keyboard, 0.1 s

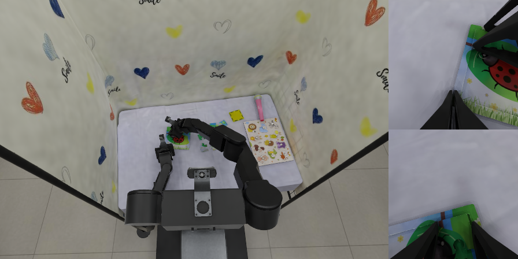R -166 1251 692, -65 73 21, 32 2 95, 42. L -198 1253 589, -15 69 71, 98 0 21, 3. Camera 1271, -2 87 49, 100 2 0

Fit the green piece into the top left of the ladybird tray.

R> x3 L> d1 f2 s1 k1 x1
